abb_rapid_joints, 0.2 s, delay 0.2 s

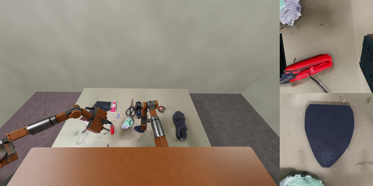R joints 118 -123 -83 -62 -32 91 103, 391 -25 113, 0 0 -100, -100 5 0, 88. L joints -106 -49 147 -111 -58 63 47, 355 257 157, -6 -50 -86, -99 11 0, 49. Torso joints 124. Base. Camera 58 -1 911, 65 1 -76, 0 -100 -1
T_ROB_R: MoveAbsJ [118.3,-122.8,-83.4,-61.6,-31.6,91.0,103.1], vmax, fine, tool0;
T_ROB_R: g_MoveTo 88.0;
T_ROB_L: MoveAbsJ [-106.4,-48.8,146.6,-110.5,-57.7,62.6,47.2], vmax, fine, tool0;
T_ROB_L: g_MoveTo 49.0;
Set_torso [124.1];
Set_base [0.0,0.0,0.0];

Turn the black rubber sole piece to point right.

T_ROB_R: MoveAbsJ [118.3,-122.5,-83.4,-61.3,-31.4,90.6,103.4], vmax, fine, tool0;
T_ROB_L: MoveAbsJ [-106.2,-49.0,146.6,-110.1,-57.7,62.6,47.4], vmax, fine, tool0;
T_ROB_L: g_MoveTo 48.0;
Set_torso [121.1];
